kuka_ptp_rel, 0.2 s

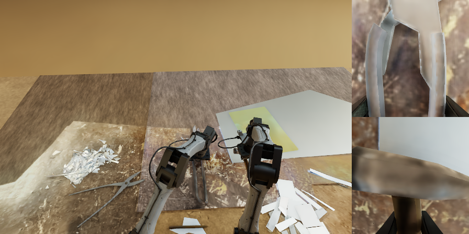R joints -18 116 93 -57 -6 -25, 411 -312 83, 18 4 -98, 14 -99 -2, 20. L joints -35 142 119 -52 -12 -34, 463 -83 24, 34 2 -94, 1 -100 -2, 59. Camera -300 72 1016, 74 -4 -67, -5 -100 0

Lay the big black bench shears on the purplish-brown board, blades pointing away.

R: GRIP(0.0)
L: PTP_REL {A1 0.10, A2 -0.26, A3 -0.43, A4 0.36, A5 0.09, A6 -0.03}
L: GRIP(18.7)
